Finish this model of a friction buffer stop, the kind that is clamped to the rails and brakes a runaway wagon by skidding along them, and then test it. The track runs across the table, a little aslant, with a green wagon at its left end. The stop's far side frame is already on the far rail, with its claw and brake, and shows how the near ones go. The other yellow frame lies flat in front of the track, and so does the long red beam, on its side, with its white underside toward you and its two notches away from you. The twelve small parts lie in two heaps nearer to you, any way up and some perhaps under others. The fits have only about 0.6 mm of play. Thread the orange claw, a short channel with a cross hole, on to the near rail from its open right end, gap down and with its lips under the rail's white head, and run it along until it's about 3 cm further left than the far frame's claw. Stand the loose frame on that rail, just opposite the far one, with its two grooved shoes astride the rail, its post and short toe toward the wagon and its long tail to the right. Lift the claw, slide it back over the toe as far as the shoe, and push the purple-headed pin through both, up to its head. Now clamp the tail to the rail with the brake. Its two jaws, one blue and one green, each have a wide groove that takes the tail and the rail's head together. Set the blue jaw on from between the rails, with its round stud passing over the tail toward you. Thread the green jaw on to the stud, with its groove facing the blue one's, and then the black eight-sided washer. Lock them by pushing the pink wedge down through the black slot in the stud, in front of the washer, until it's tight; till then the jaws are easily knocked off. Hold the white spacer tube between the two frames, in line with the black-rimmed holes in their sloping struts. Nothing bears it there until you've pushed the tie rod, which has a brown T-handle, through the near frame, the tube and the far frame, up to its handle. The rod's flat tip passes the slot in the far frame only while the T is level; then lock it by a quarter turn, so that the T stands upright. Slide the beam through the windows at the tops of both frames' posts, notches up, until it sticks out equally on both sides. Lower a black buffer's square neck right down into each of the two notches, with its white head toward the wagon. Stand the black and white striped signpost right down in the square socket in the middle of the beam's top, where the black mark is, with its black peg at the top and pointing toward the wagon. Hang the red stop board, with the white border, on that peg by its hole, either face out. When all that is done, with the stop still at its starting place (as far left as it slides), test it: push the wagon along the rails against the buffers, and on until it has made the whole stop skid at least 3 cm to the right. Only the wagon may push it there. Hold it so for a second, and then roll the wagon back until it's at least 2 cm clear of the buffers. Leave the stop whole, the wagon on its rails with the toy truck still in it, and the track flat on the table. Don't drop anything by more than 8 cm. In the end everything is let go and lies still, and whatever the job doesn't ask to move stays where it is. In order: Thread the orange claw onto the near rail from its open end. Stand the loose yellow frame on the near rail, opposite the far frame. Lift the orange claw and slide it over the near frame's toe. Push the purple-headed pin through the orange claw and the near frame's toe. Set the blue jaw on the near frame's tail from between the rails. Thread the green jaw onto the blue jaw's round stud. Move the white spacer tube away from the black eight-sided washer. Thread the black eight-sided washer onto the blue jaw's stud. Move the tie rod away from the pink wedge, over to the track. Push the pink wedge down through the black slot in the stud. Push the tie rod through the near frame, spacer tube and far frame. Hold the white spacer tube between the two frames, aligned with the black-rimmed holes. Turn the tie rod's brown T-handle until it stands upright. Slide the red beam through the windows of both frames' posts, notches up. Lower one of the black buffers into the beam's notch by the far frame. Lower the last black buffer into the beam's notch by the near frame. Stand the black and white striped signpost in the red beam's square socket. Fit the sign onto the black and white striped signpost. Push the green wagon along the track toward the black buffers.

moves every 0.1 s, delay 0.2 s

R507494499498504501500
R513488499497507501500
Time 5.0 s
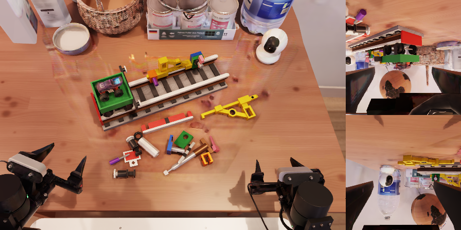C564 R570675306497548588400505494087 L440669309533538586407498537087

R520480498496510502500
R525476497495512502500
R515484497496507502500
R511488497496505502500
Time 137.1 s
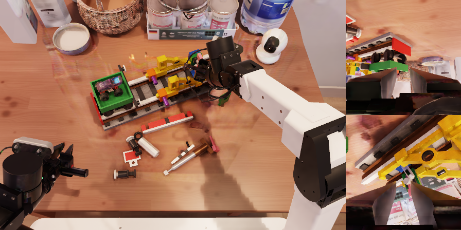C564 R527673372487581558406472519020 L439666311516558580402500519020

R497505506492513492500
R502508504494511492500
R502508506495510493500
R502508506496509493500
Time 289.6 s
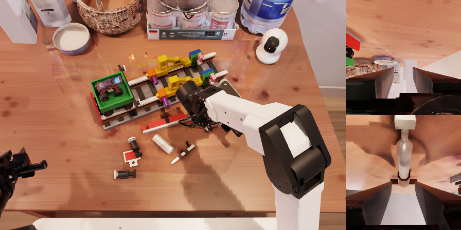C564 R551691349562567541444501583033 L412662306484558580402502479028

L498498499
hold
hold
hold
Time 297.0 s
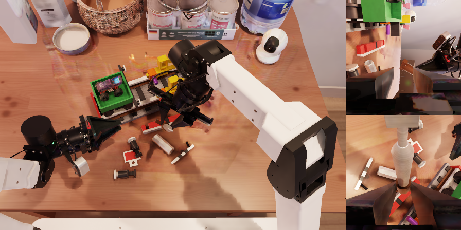C564 R499666325459589479413470539019 L470669328591515539515401502028

L519505501516514502500
L519504501516514502500
L518505500516514502500
L511505498509509501500
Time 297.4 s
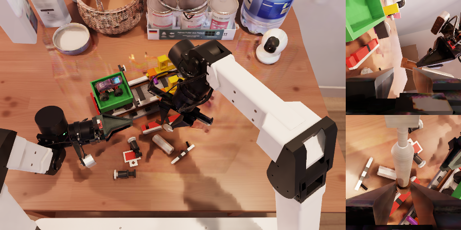C564 R499666325459589479413470539019 L477669330596510525517404476028

L510505497507507501500
L511505498507508500500
L511506498506508500500
L508505498504506501500
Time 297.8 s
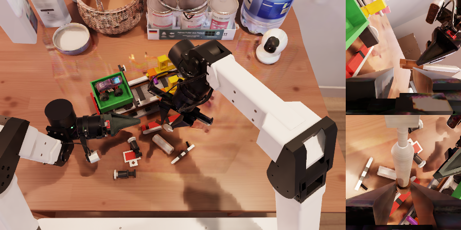C564 R499666325459589479413470539019 L482669331598508515514410459028

L507505498501503501500
L507507498
L508506498
L508506499
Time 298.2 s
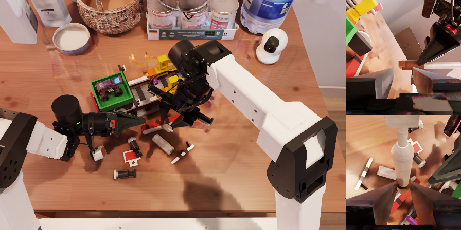C564 R499666325459589479413470539019 L486669331599507510511413451028

L505505499
L502506499497500500500
L500505499497500500500
L500505499496500500500
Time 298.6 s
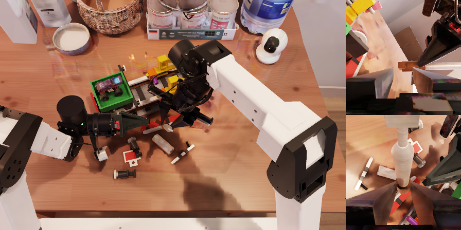C564 R499666325459589479413470539019 L488670331599507510511414451028

L500505499496500500500
L500505498496500501500
L500504498
L500503499
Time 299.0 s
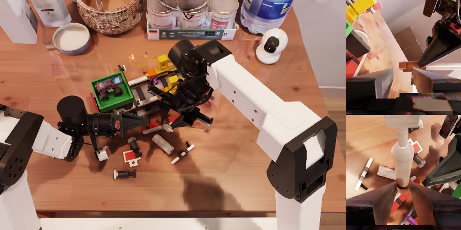C564 R499666325459589479413470539019 L488670331599507510511413452028

hold
hold
L506500501501501500500
L512499502501502499500
L514499503
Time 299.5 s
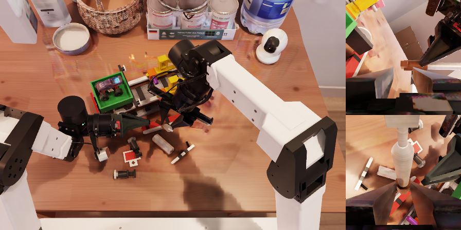C564 R499666325459589479413470539019 L488671331599508509511412454028

L512500503
L510500503
L509500502
L506500502500500500472
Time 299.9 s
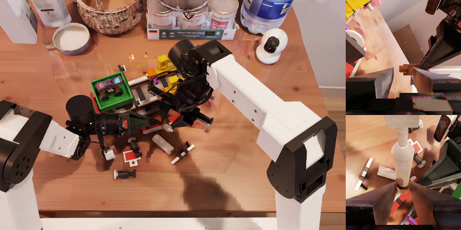C564 R499666325459589479413470539019 L493671331599507507510413452028

L502500501500500500472
L500500501500500500486
L500500501500500500489
L500500501500500500489
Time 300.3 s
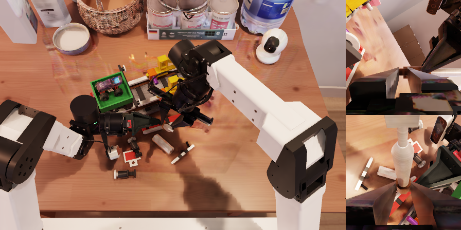C564 R500666325459589479413470539019 L495671331599507508510413452012

L500500501500500500489
R500500500500500500514
R500500500500500500509
R500500500500500500505
hold
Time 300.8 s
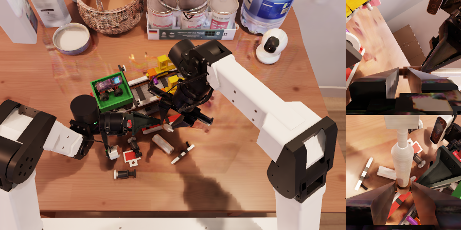C564 R499666325459589478413469539026 L495671331599507507510413452012

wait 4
R503495502
R505491503
R506490502
R505493501
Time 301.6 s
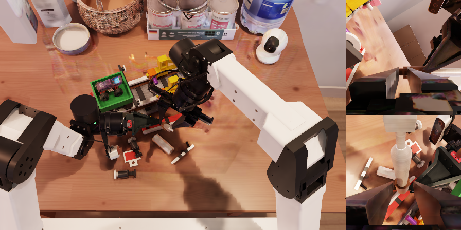C564 R500664325459589479413469539028 L495671332599507507510413452012

R504496500
R504496501
R504496501
R504495502
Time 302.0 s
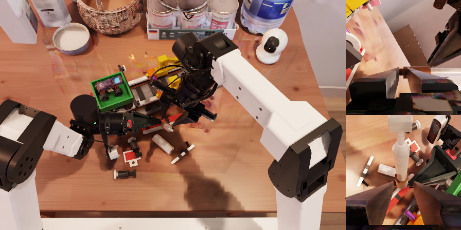C564 R501661326458589479413469539028 L495671332599507507510413452012

R504495501
R504497501
R503500500
R501502500
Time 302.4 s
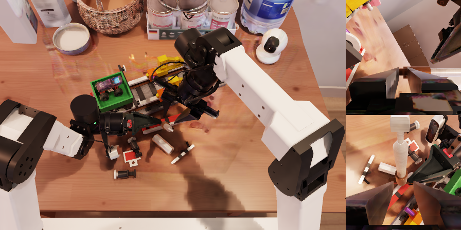C564 R502659326458589479413468539028 L495671332599507507510413452012

R501502500
R501502500
R501502500
hold
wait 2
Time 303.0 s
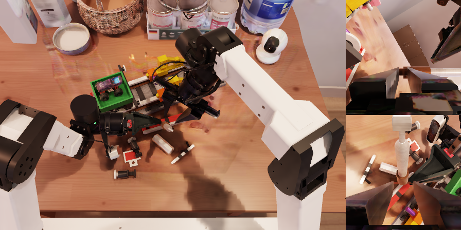C564 R502659326459589479413469539028 L495671332599507507510413452012

hold
R502496501502498500500 L497497500497498500490
R504491501504496500500 L494495500494497500490
R505493500508492501500 L491495499487494501490
R504497499512488501500 L488498499482492501490
R502502499515485501500 L486500498479491500490
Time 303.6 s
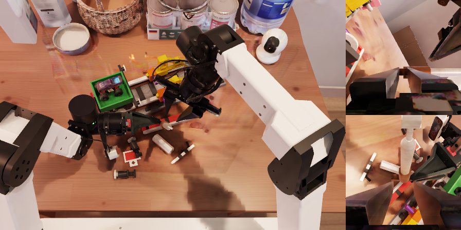C564 R503657327460589480412468535028 L494670331599508509511411456012

R499506499516484501500 L485501498478490500490
R498509499517484501508 L484500497478490500490
R497510499517484501508 L484501497478490499490
R496511499517484501505 L483502497478490498490
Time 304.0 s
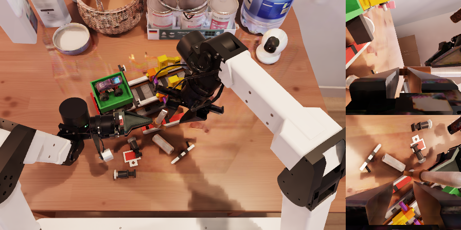C564 R505659326463592488408464513030 L489669331597512519516403480012

R496512498517484501500 L482502497478489498490
R496514494516482500500 L479502503477486498490
R494514492516481499500 L477505506476484499490
R494514498517483500500 L480504498478488498490
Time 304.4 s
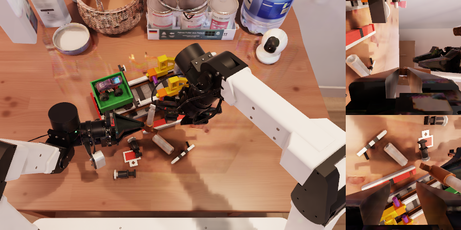C564 R505664325464593500407465489036 L483668328596516525515401505013

R494514500518485500500 L481503495479489497490
R493514500518485500500 L481503495479489496490
R492513500518485500500 L481503495480489496490
R493514501517485500500 L481503494480489495490
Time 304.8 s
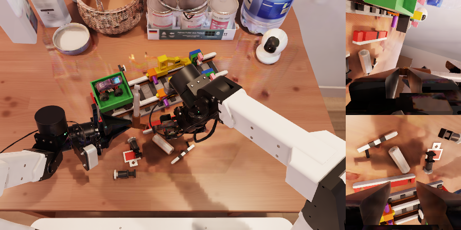C564 R504672322466594509411472463036 L475669328590522536510406533013

R492515501517485500500 L481502494480489495490
R491516502518485500500 L481502495480489495490
R490516502518485499500 L481503495480489495490
R489516505518486499500 L481504494481489494490
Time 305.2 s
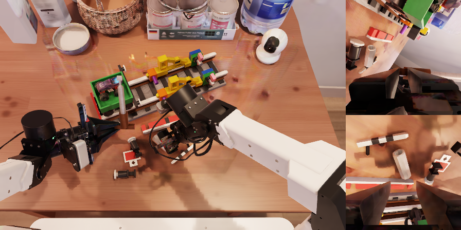C564 R503679321466592520420483442036 L467669327586527544499417555013

R488517506517487499500 L482503493481489494490
R488514508511492501500 L482502494481489494490
R489511507506496502500 L482502494482489493490
R492504505503498502500 L482501495482489493490
